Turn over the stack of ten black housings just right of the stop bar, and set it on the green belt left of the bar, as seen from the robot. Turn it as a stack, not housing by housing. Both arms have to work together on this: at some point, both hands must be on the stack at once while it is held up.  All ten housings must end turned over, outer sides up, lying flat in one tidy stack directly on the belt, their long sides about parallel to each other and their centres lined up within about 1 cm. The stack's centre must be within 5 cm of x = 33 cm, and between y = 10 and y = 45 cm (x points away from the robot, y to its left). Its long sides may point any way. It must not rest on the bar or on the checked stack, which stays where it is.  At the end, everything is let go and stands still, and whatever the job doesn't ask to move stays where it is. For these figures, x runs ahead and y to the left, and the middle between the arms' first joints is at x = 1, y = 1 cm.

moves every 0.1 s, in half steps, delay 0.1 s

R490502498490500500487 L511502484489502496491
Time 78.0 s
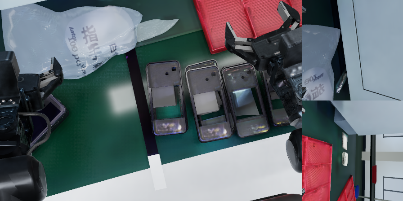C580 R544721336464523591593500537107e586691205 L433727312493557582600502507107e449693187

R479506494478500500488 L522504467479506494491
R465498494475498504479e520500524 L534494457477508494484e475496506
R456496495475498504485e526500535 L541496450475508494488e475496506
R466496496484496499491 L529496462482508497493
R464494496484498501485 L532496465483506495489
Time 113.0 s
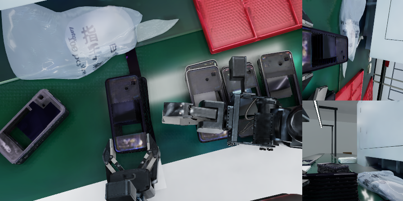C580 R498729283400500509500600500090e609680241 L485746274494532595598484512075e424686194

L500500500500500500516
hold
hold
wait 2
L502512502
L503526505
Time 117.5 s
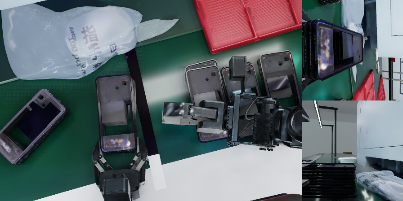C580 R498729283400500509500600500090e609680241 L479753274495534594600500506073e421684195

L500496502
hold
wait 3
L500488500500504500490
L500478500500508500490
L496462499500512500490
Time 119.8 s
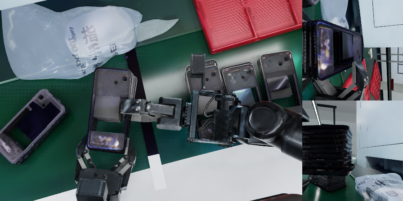C580 R478731285400500509500600500090e594686244 L475736273512534593599500488073e404670195

R482498501
R486498502
R492498501502500500461
R498500502502500500461
R498500502500500500471
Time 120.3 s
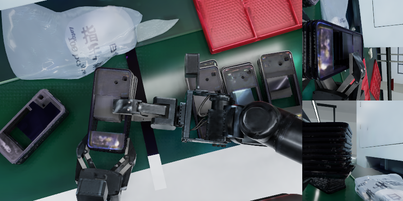C580 R475731285400500509500600500073e592687244 L475736273512534593599500488074e404670195

R498500500500500500487
R498500500500500500486
R498498500500500500486
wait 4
L500500500500500500521
L500500500500500500521
L500502500500500500516
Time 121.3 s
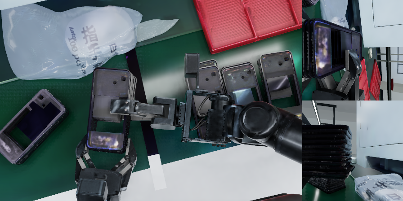C580 R475731285400501509501600500066e592687244 L475736274512533593599499487083e404670195

L496504499
L496504499
L496504499
L496504499
L495504483
L495502471
L496504465
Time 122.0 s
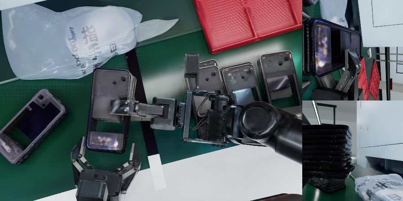C580 R475731285400501509501600500066e592687244 L475736272512533594599499487093e404670195

L499500471
L501500484
R500500502514500498490 L500500486
R500500502529500499490 L499498484
R500502498533500498490 L497500481
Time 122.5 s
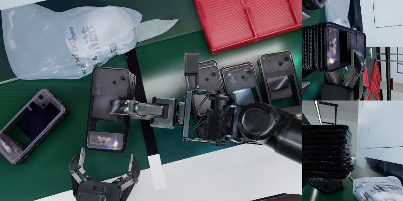C580 R475730286400500510501600508066e592687244 L474736267512533594599499487093e404670193

R501504496533498496490 L499500482
R501502494533498498490 L499500482
R501502496521500497490 L500500486
R501502496554500495490 L499500492
R501504496595500490490
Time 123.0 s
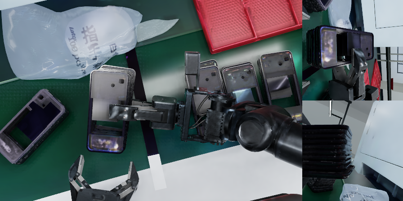C580 R475730286400500509503592539066e592687243 L474736264512533593599499487093e403669191

R499502494607500490490
R499502492607500490490
R501506494605500490490e476512486
R501506494605500490490e469512493
R501504504605502492490
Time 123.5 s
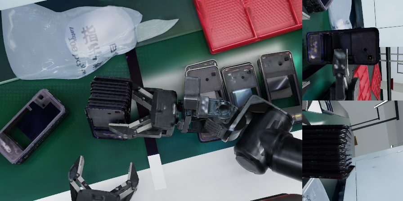C580 R475730285400501508508515599066e590688242 L474736264512533593599499487093e403669191

R501506504605502492490
R500500510607502492490
R500496510609500492490
R502494513615500491490
R504492513621500492490
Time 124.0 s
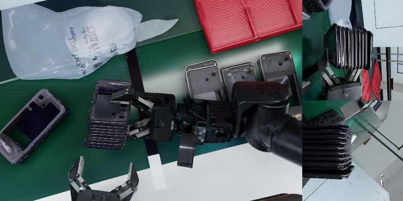C580 R475732284400501509505428569066e587687246 L474736264512533593599499487093e403669191

R503488509615500493490
R501486504603500493490
R501490496551500497490
R501498492510498500490
R503502496
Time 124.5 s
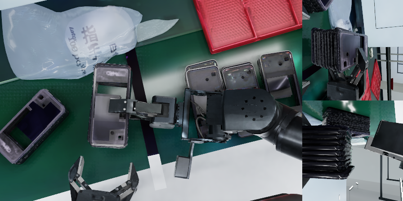C580 R475730286400500509500400500066e592686247 L474736264512533593599499487093e403669191

Re497504491
Re497504491
hold
hold
hold
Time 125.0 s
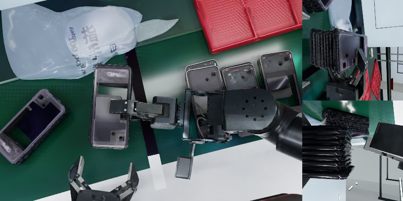C580 R475731286400500509500400500066e592686246 L474736264512533593599499487093e403669191

hold
hold
hold
L501502520
L502504535498498500500
L503500543
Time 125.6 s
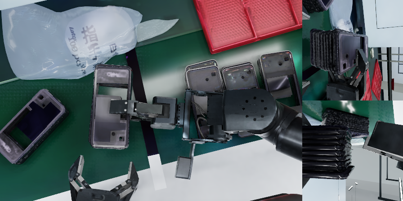C580 R475731286400500509500400500066e592686246 L474737265512534593599499488093e403669191

L502498537502498500500
L501500529
L502502523
L501502520500498502500
L501500520
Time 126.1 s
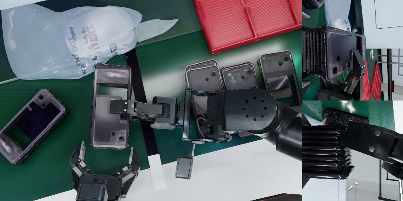C580 R475731286400500509500400500066e592686246 L474737271510535593599499489093e405671194

L503498521
L503498521
L501500518502498500500
L500500514502498500466
L501500508500498500466
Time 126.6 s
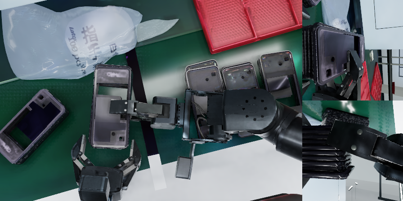C580 R475731286400500509500400500066e592686246 L475737275509535593600500490088e405672196

L499500506500500500476
L499500506500500500485
L499500506500500500485
L499500506500500500485
R498500498500500502514 L499500506
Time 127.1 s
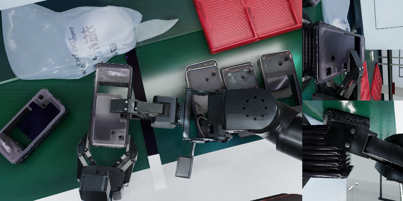C580 R475731286400501509499400500066e592686246 L475737275509535593600500491076e406672196

L499498504
L497498504
R502502500500500498492 L500498500502500500487
R502502502500500498490 L500498500502500500487
R502502502500502500492 L500500500500500500487
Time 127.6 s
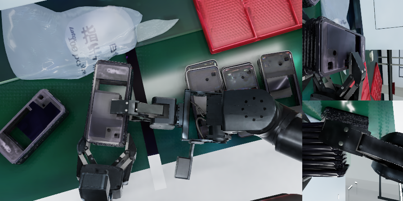C580 R475730285400500509500400500073e592686246 L474737276509534593600500491073e406672196

hold
hold
hold
hold
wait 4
R500500502500500500510
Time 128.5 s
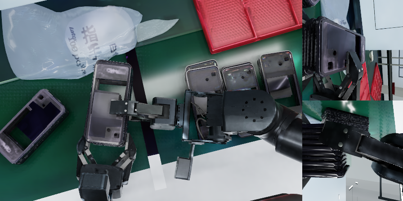C580 R475731285400500509500400500069e592686245 L474737276509534593600500491073e406672196

R500500502500500500510
R500500502500500500508
hold
hold
hold
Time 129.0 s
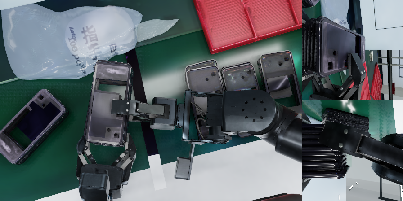C580 R475731285400500509500400500078e593686245 L474737276509535593600500491073e406672196

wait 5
R521500497500500500511
R541500495500500500511
R564502495500500498508
R573504490
R566504491
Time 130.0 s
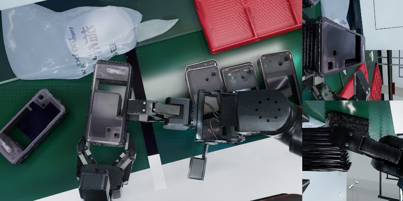C580 R483730285400499509500400500089e598684244 L474737276509535593600500491073e406672196

R567506489 L499510494500496500490
R571502490 L500522490500490500490
R558504494 L500522488498492500490
R544504493 L499538484498490500490
R536502494 L493554481498486502490
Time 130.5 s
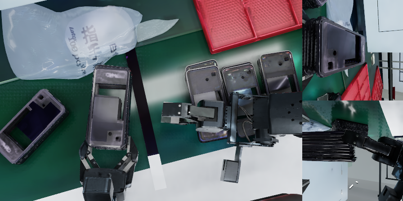C580 R499730284400500509500400500089e609680242 L474741274504535594600499496073e409675195

R523502494 L499542482498490502490
R509502495 L498536489498492502490
L495538495500490500490
L495540491500490502490
L497530491498494502490
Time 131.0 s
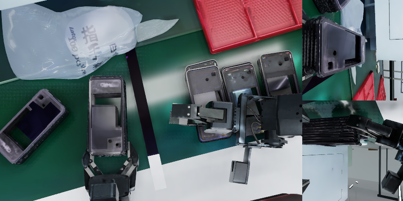C580 R502730283400500509500400500089e612678242 L474751271495536593600500505073e416681194

L499524496498494500490
L498522500500494500490
L498520500500494502490
L496518499500494502490
L498512500
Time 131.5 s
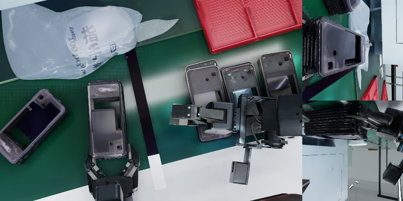C580 R502731283400500509500400500089e612678242 L474756270491536593599500510073e421684193

L498514500
L496516499e512506490
L498512500e510506490
L498508498
hold
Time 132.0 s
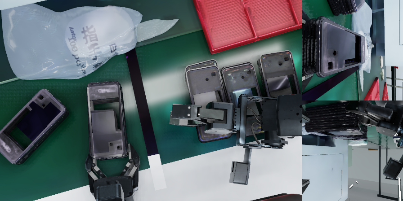C580 R502731283400500509500400500089e612678242 L474759270489536593599500511073e424685192

hold
hold
hold
L498504500500500500528
L498506500500500500528
L498506500498500500522
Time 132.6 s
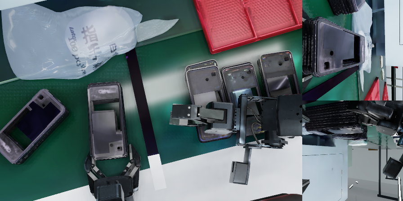C580 R502731283400500509500400500089e612678242 L474760270489536593599500511086e424686192

L500504498498500500506
hold
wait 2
L501496482
L504492466
L503490456
